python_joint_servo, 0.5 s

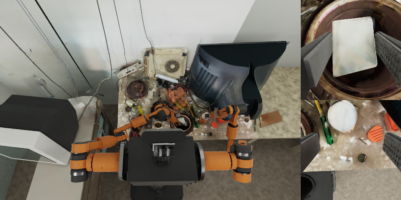R joints 122 -66 -84 -117 29 134 9, 375 -407 192, 26 -1 -97, -3 -100 0, 73. L joints -112 -111 155 -68 -24 63 20, 402 -199 66, 3 -58 -81, -100 -8 2, 50. Camera -143 45 1460, 47 0 -88, -1 -100 -1
right.servo_j([2.130, -1.154, -1.463, -2.042, 0.501, 2.337, 0.156])
right.gripper.move(0.073)
left.servo_j([-1.957, -1.942, 2.698, -1.189, -0.425, 1.097, 0.353])
left.gripper.move(0.050)

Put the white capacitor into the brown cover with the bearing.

left.servo_j([-1.951, -1.937, 2.697, -1.192, -0.421, 1.086, 0.357])
left.gripper.move(0.063)
